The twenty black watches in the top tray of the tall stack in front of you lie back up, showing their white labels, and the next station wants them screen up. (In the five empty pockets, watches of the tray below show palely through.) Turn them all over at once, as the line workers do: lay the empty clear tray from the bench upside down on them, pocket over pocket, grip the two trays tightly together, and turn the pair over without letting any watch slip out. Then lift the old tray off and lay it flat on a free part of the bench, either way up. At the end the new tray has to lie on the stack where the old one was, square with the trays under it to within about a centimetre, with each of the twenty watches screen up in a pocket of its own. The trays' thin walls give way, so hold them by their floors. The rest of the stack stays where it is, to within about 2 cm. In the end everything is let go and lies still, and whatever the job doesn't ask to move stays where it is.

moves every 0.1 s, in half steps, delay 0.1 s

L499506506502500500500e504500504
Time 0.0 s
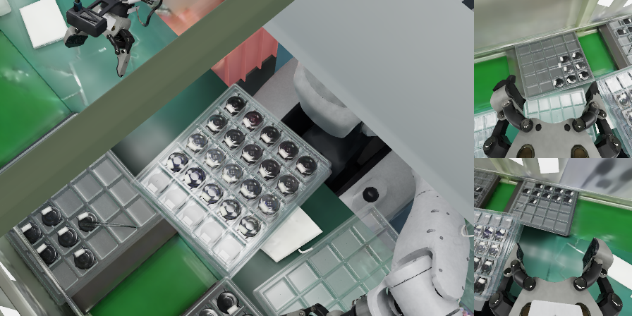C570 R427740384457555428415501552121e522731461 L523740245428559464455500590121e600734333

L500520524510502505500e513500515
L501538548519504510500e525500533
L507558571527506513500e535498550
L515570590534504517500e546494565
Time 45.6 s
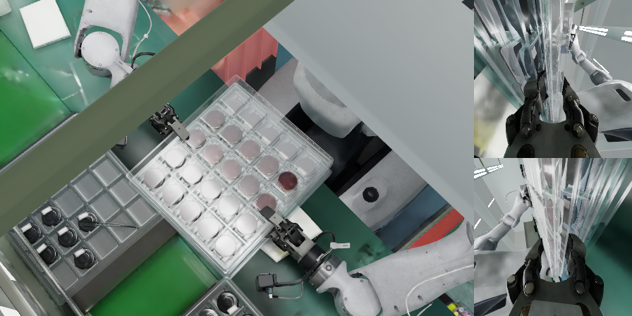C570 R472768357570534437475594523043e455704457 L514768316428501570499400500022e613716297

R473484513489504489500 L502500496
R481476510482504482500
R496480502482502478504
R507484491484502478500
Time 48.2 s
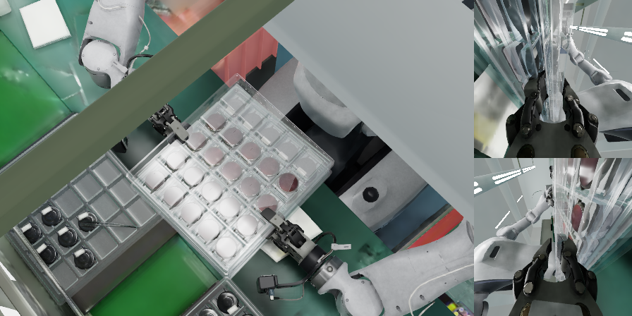C570 R475761353573507432495600504009e457711453 L514768316428503569498400502022e614716298

L499492506480498480514
L499492508476500478513
L497490510476502476516
L497490510476502476508
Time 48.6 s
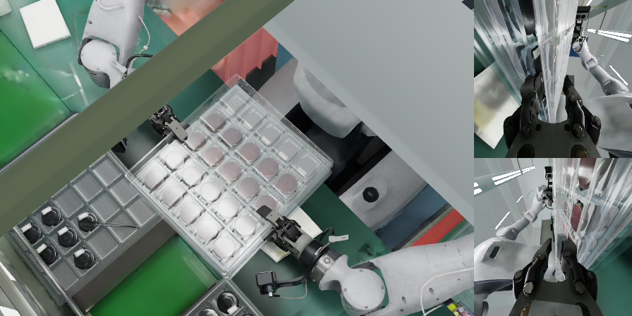C570 R475761353573507432495600504009e457711453 L513768316429525566481403517037e621709294

L497492510474502477510
L497492510476502478506
L502494504483502484505
L508496497491502493500
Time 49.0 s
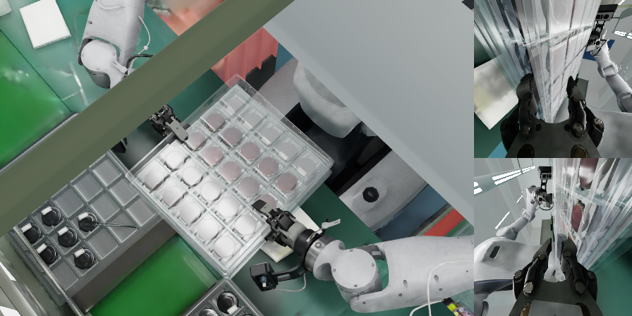C570 R475761353573507432495600504009e457711453 L513768317435548559464412532049e624703290

L517500488
L522504480
R500496502e492488503 L524502476e514494505
R500490502e489484505 L527500474502500500500e516494506
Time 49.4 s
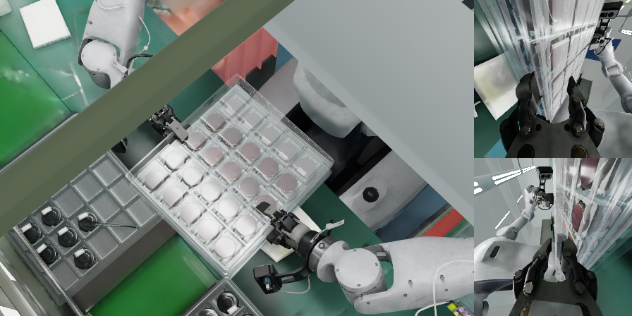C570 R475761353573506432495600504009e457710453 L516768315437551559463414535051e625700289

R493474505 L531484471502500502506
R489460509 L538476466502500500506
R473460528500504500491 L535460469500500500514
R461462544500506502491 L531448475500500500511
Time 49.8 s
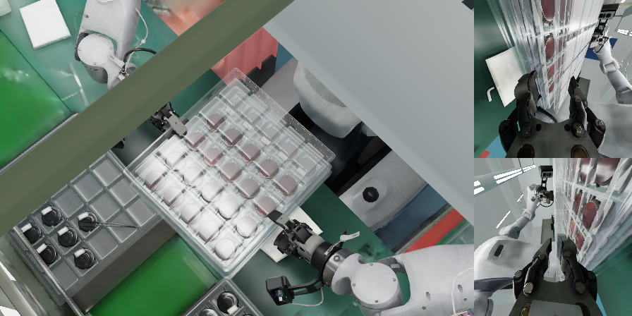C570 R473754355573506432495600504009e455705457 L522762308436548559464412533060e630694289

R468478541 L522458484500502500506
R480486542502512500491 L517456488498500500515
R487490549502520500491 L515442491498500498514
R486494557504520500491 L515438487498500498509
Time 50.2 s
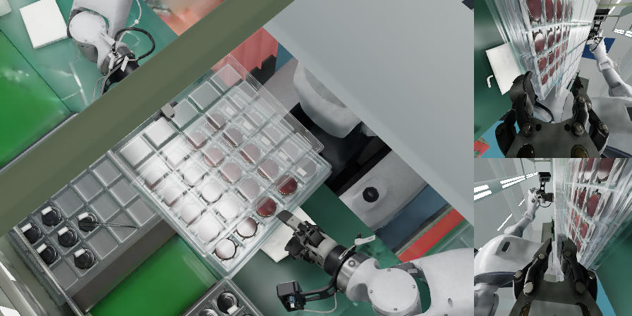C570 R468750362568506427495600504009e455699464 L525752306435548560465412532075e633686287

R488494565504526500491 L515440489498502500511
R489494571504532500491 L515442489498502498510
R498500558506522501491 L511462493498500498506
R498500558506522501491 L507488495
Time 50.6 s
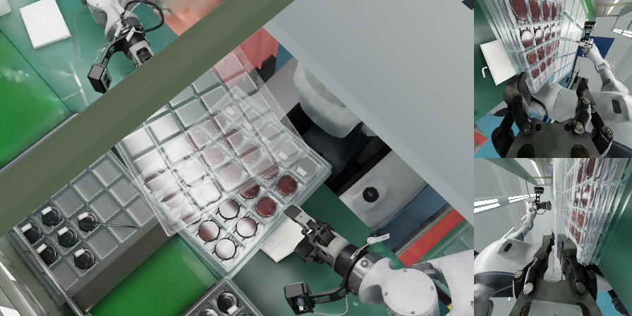C570 R466748374553508416495600506009e458687475 L527739304436548560465412533089e636677286

R494494566504530500491 L504502498
R498502556506520499491 L504504500
R500502556506520499491 L504504498
R492494563504532500491 L504504498
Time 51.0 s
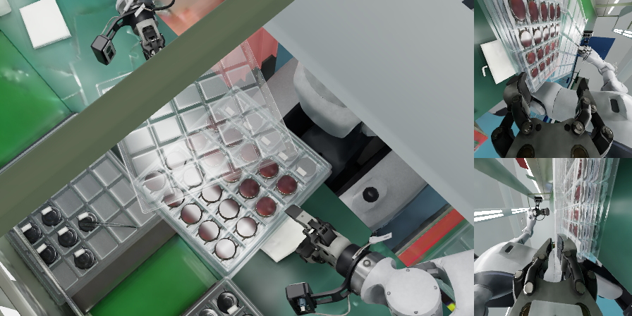C570 R464747384538509408495600508009e460675481 L527738304436548559465412533089e636675286

R498500556506522499491 L504504498
R497498554504522498491 L502502498
R486492557500534502491 L502502500
R484494565498546502491e613506577
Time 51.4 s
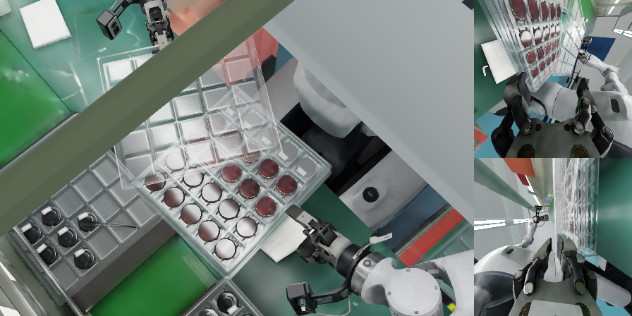C570 R464747395524513404498599513009e465668485 L527738304436548559465413533089e637674286

R485498567494554501491e633518581
R490504563490558499491e645532575
R493508554488556499491e641540558
R492508545492548499491
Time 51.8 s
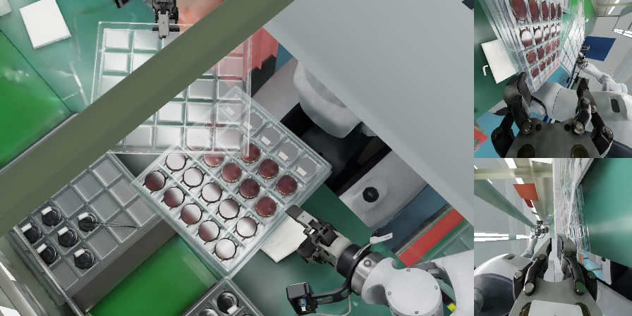C570 R462748407494512401500599512009e484669497 L527738304436549559465413533089e637674286

R486506545496542502491
R493510550496540500491
R495510550496542500491e622526506
R493510552498542502491e625526498
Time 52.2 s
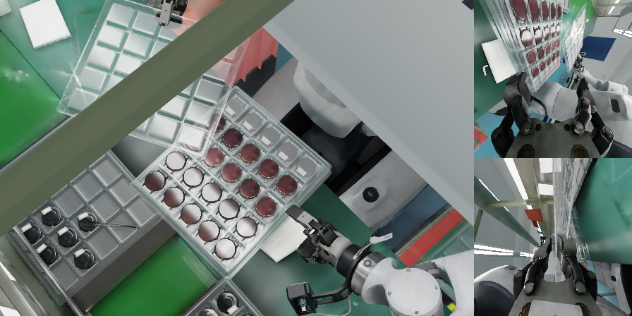C570 R460750416466509406503600508009e505674501 L527738304436549559465413533089e637674286

R493510552498542502491
R493516548498540500491
R497520546498538500491e607534470
R505542529500530498491e607554458
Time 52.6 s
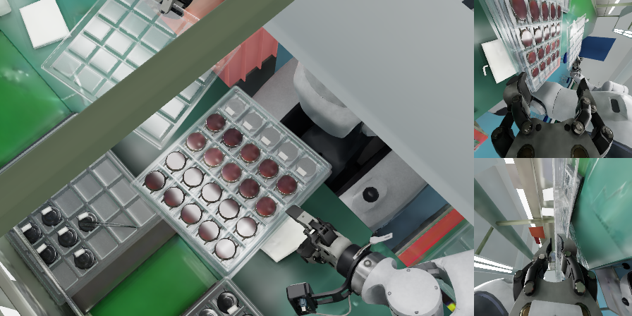C570 R459753426442508419504600506009e525679499 L527738304436549559465413533089e637674286

R511562515502526498491
R514570499502520498491
R517572494502516496491
R513554493500510496491e549552453
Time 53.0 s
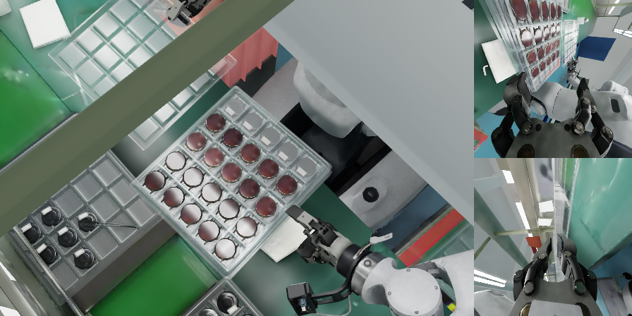C570 R462765428430510429506600507009e540690491 L527738304436549559465413533089e637674286

R509548495500508498491e543548452
R502544502500510500491
R504542498500506498491
R504526498e521524472
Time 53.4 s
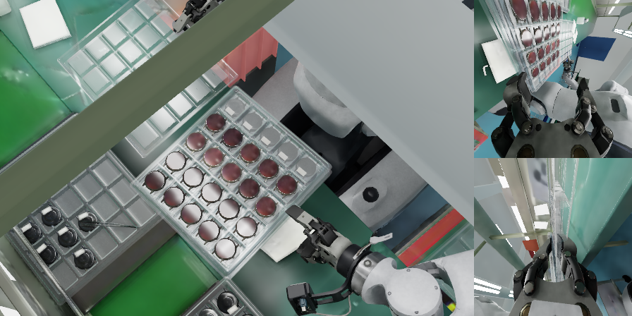C570 R464774427427511433508599508009e547699483 L527738304436549559465413533089e637674286

R502520500e521522470
R497522506
R500522502
R500518500
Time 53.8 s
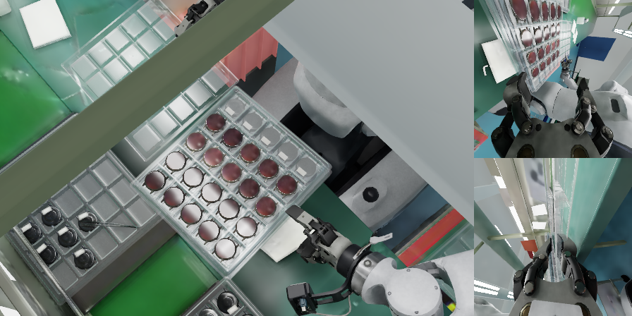C570 R464779427427512433509599508009e549703479 L527738304436549559465413533089e637674286

R502516500e515518473
R502510500e521514472
R498510504
R500512504
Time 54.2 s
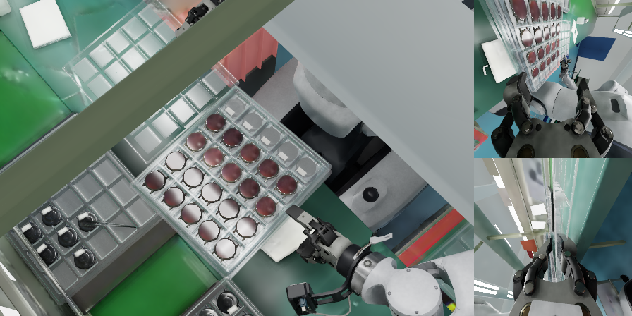C570 R464781426427511433509599507009e550706475 L527738304436549559465413533089e637674286

R502516502
R502512502e513512475
R502508502e514508477
R500502504
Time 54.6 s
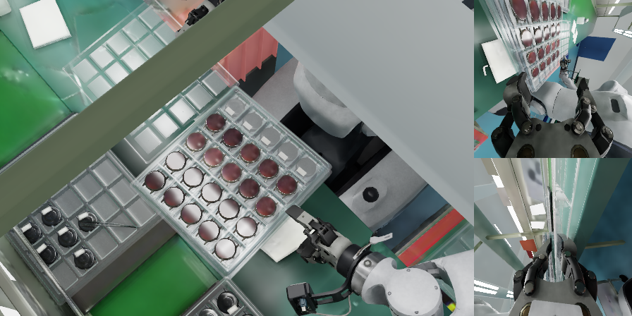C570 R464783426427511433509599508009e551708473 L527738304436549559465413533089e637674286

hold
hold
hold
R500500500509502491514
R498496498516502483500
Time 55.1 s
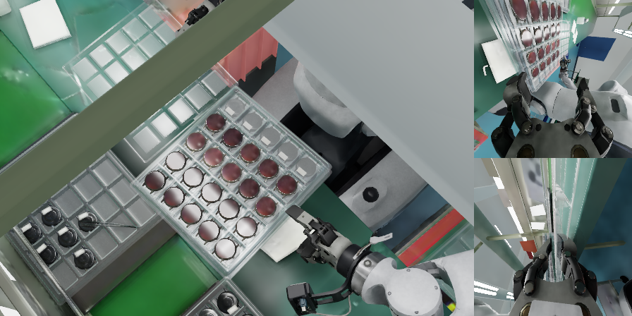C570 R464783426427514433510599509010e552708472 L527738304436549559465413533089e637674286

R496486496520500480518
R494484495523500474510
R494484495525500474517
R493484493524500476513
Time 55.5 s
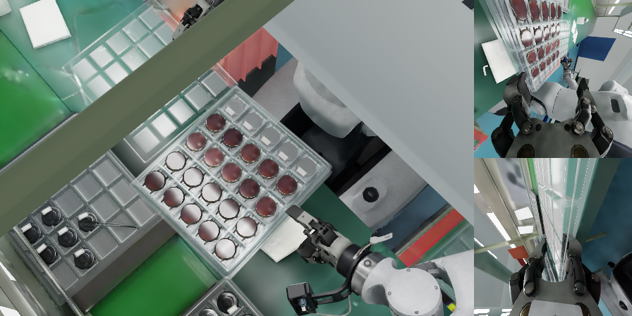C570 R463783426431537438528593524031e557700474 L527738304436549559465413533089e637674286

R498488498520500480515
R504488500516498483509
R515496512511498489506
R522500520505498494500
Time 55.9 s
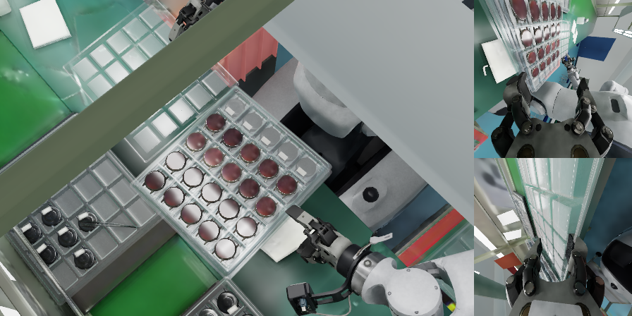C570 R464782426438556444541583537049e559693476 L527738304436549559465413533089e637674286

R528504525502500496505
R529502527e515478495
R528476525502502496512
R526452525504502496510
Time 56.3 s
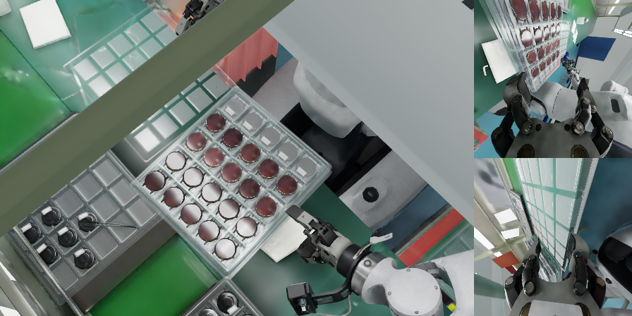C570 R468781430439557445543582538055e561688476 L527738304436549559465413533089e637674286

R519438516502500500512
R517444514500500500507
R509468509
R504490504
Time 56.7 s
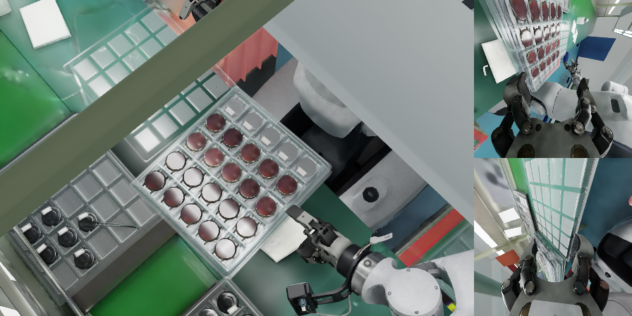C570 R472771433439558446543581539068e564678476 L527738304436549559465413533089e637674286

hold
hold
hold
hold
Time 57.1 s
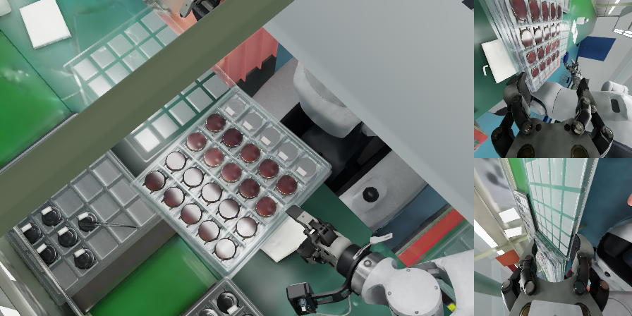C570 R472770434439558446543581539068e565676476 L527738304436549559465413533089e637674286

hold
hold
hold
hold
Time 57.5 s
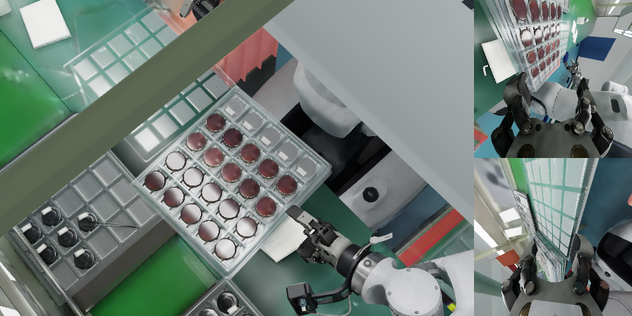C570 R472770434439558446543581539068e565676476 L527738304436549559465413533089e637674286

hold
hold
hold
hold
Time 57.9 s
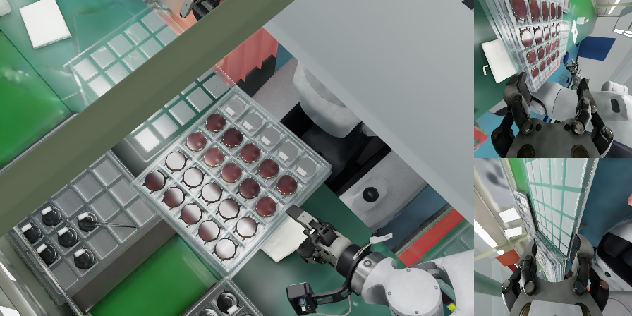C570 R472770434439558446543581539068e565676476 L527738304436549559465413533089e637674286

done
